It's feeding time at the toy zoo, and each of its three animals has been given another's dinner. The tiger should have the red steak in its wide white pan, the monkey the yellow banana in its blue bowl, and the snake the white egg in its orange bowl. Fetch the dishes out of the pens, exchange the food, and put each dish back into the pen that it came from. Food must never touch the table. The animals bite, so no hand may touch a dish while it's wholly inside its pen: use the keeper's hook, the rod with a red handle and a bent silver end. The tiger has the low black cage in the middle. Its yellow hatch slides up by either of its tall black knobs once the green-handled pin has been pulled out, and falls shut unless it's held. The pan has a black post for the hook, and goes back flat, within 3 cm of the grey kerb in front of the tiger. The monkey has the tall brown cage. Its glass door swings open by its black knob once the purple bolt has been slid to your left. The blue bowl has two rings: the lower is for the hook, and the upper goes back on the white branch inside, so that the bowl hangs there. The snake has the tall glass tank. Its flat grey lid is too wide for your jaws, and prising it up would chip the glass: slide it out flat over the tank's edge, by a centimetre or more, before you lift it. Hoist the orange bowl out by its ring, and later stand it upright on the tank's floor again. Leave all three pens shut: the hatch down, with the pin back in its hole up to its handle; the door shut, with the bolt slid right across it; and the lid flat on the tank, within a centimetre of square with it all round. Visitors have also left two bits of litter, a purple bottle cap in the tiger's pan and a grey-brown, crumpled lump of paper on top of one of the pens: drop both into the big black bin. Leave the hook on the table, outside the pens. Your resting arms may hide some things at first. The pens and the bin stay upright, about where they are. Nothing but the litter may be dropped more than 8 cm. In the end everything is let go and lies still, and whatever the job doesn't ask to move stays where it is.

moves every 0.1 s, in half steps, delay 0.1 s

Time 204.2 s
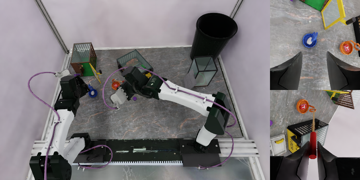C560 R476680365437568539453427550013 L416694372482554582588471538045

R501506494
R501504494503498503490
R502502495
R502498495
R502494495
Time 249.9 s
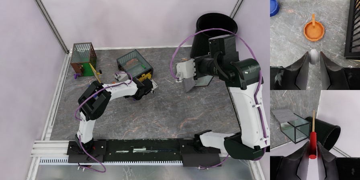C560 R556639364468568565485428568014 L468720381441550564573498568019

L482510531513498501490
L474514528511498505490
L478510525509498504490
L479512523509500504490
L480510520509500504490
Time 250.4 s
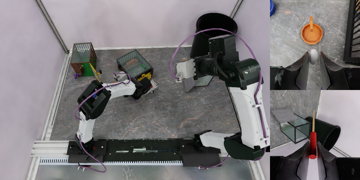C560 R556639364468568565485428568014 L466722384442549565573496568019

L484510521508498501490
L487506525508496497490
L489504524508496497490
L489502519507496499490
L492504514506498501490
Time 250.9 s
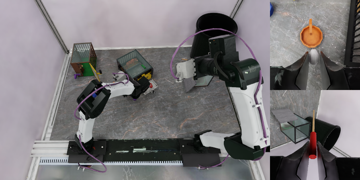C560 R556639364468568565485428568014 L465724386442549565573496569019

L495504511506498501490
L495504511506498501490
L493504510506498501490
L492502507
L490500507
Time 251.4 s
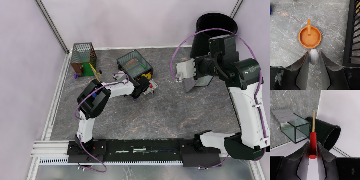C560 R556639364468568565485428568014 L465724387442549565573494569019

L492498503
L495496502
L497498501
hold
hold
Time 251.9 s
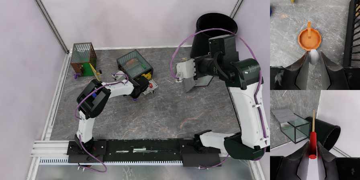C560 R556639364468568565485428568013 L464724388442547566572493569019

hold
hold
L497504501494500493490
L497506503489500486490
L489510510480502476490
L486510516474502466490
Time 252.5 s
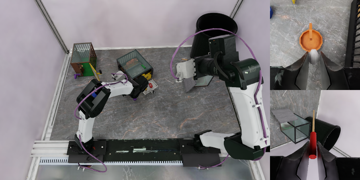C560 R556639364468568565485428568014 L462725389441549564572496570019

L488506521472504464490
L497496525477506463490
L513490519485508469490
L519488517492508474490
L521484516497508477490
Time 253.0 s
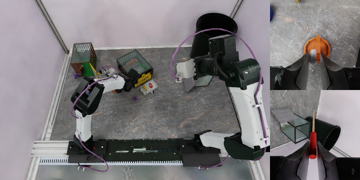C560 R556639364468568565485428568014 L455729391445563554569499572019

L517480521499506478490
L514478524501504478490
L516476518502504481490
L517478516503504484490
L517480516502504486490
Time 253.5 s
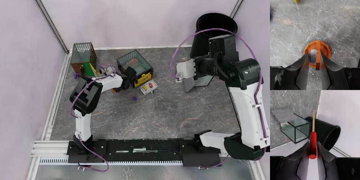C560 R556639364468568565485428568014 L454731393447567552570500571019

L515480515502504486490
L515480515502502486490
L518480513503502484490
L523480512505504485490
L524480511505504485490
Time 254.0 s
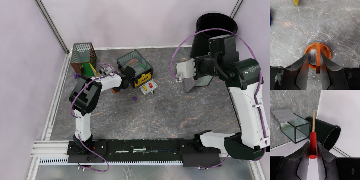C560 R556639364468568565485428568014 L452731393447567552570500571019

L524480511505504485490
L520480509504502486490
L516478509505502489490
L511482509505500494490
L507488508
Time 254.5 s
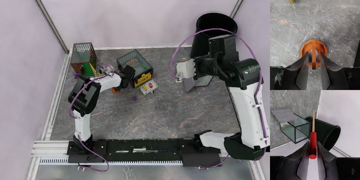C560 R556639364468568565485428568014 L455729394452570553571496570019

L504494506
L502496505
L502498505
hold
hold
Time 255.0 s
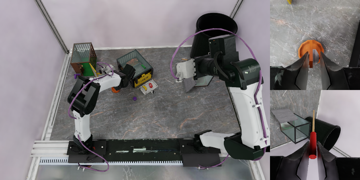C560 R556639364468568565485428568014 L456728395453570554571494570019

L498504499
L497504497
L497504497
L497504497
L496504498
L497504497
L497504497
L497504497
L496504498
L497504497
L497504497
L495514496497500503490
L493524492493500506490
L491538491490500507490
L488550488487500510490
L488548488487500510490
L489538491490500508490
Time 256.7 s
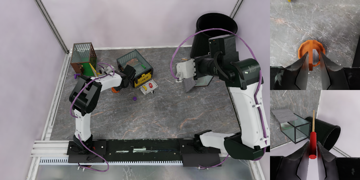C560 R556639364468568565485428568014 L455732394451570552571497570019

L492520494494500504514
L496506498497500501510
L496494500500500500509
L496484500503498499500
L504454495506498496500
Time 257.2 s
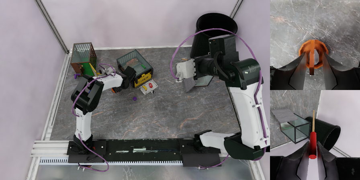C560 R556639364468568565485428568014 L455734394450571550571500570029

L516426489509496495500
L526396470510496498500
L535374456513496499500
L553370440510500502521
L560376430506502505521
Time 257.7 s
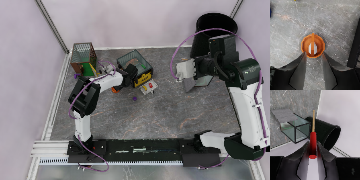C560 R556639364468568565485428568014 L460720390451569553570495571034

L568406441504506506516
L569434450502510510500
L567458458500512511500
L569476469500512511500
L574490476499514513500
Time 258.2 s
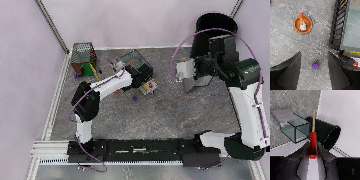C560 R556639364468568565485428568014 L475706383455567559574491566049

L578496478501516512500
L554496483500512511500
L555506490502512510500
L560516498501512512500
L576526506501516512500
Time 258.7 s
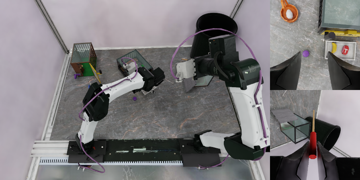C560 R556639364468568565485428568014 L490705381459565564580492559049

L563526502500514511500
L564528500500516511500
L564526504500518509500
L576528512502520510500
L557526506502516510500
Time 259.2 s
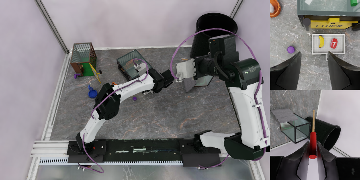C560 R556639364468568565485428568014 L504710384463563568584493553049

L538542519501512507500
L517552532502508505500
L510554542503506503500
L497562545500504504483
L481566542499504506483
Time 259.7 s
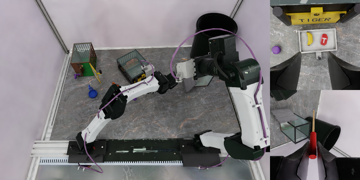C560 R556639364468568565485428568013 L511717387466562571587492549046

L475562537497502507487
L482548525497504507500
L490534522
L491534516496504505500
L484540511495504506500
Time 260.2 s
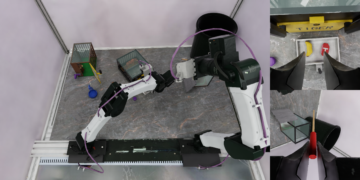C560 R556639364468568565485428568014 L508722392466562571587493549033

L482538512493502506500
L480542511493502506500
L483536508493502506500
L487536505492502503500
L489534506492502503500
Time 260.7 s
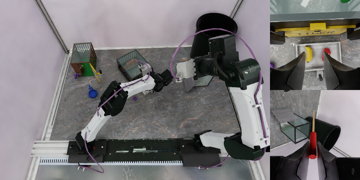C560 R556639364468568565485428568014 L506725395465561571587493549033

L492532503492502503500
L492532499492504503500
L494532495491504505500
L494532493491504505500
L494528495492504503500
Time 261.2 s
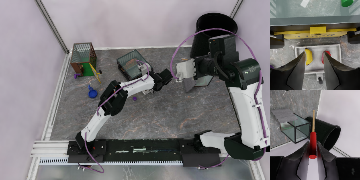C560 R556639364468568565485428568014 L505725396465561571587492550033

L494528495492504503500
L496528494492502503500
L497518497493502501500
L500510500
hold
